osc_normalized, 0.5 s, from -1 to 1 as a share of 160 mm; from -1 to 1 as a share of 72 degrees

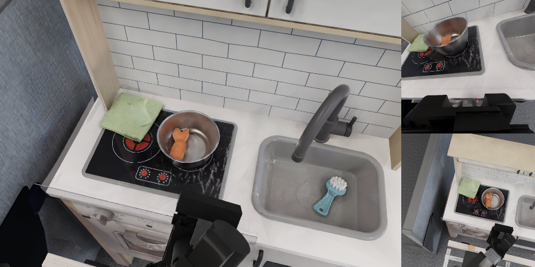R 239 -65 30, 73 16 -66, 2 -98 -22, 24. Camera 77 -130 648, 54 13 -83, 23 -97 0

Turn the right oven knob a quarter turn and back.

[-0.002, 0.004, -0.003, -0.001, -0.001, 0.003, 0.35]
